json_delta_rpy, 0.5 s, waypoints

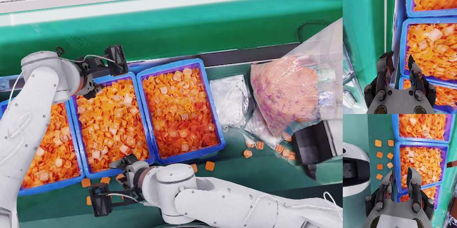R 317 121 114, 28 54 -80, 93 7 37, 35. L 557 156 109, 25 -29 -92, -96 -16 -22, 36. Camera 240 6 1151, 19 -2 -98, -12 -99 0

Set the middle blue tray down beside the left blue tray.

{"right": {"position": {"x": -3.2, "y": 12.4, "z": -9.7}, "rotation": {"roll": -0.9, "pitch": 0.1, "yaw": 2.2}}, "left": {"position": {"x": 0.8, "y": -1.6, "z": -4.1}, "rotation": {"roll": 0.7, "pitch": 0.7, "yaw": -2.0}, "grip": 0.29}}
